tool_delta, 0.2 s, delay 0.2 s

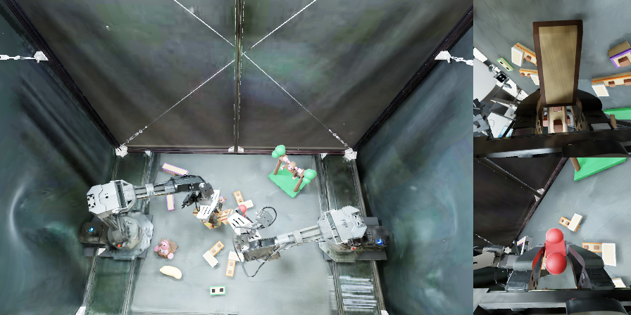R 32 1049 283, -6 63 77, 63 62 -46, 34. L -61 1130 271, 26 87 -42, 30 35 89, 31. Camera 1241, 1 89 45, 100 -2 0

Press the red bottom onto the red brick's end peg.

R500502497500500500466 L502501501500500500469
